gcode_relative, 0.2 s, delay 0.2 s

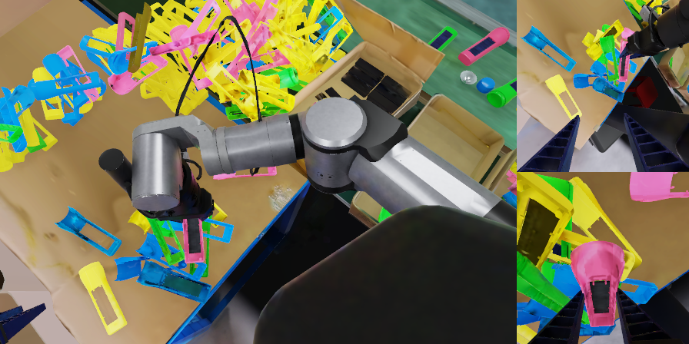R 372 65 126, 0 1 -100, -45 -89 -1, 42. L 326 335 319, 21 -60 -77, -40 -77 49, 58. Camera 153 28 878, 29 -18 -94, -53 -85 0

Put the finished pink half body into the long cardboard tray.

T1 G91 G1 X0.0 Y0.3 Z1.4 A-0.2 B0.1 C-0.4 S0.0
T2 G91 G1 X0.0 Y0.0 Z0.0 A0.0 B0.0 C0.0 S58.8
